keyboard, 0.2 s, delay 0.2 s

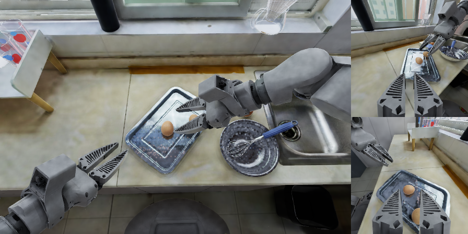R 13 478 233, -70 71 7, 9 -1 100, 66. L -163 473 133, 44 57 70, 85 0 -53, 29. Base. Camera 560, 0 89 46, 100 0 0

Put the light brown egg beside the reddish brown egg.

R> a12 f17 w1 z2
